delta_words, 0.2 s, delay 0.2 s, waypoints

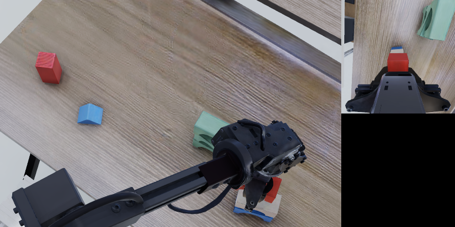R 118 726 207, -1 100 -1, 37 1 93, 29. Camera 848, 0 92 39, 100 0 0

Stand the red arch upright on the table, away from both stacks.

R left 36 up 18 away 42 tipaway 1 tipright 1 close 13
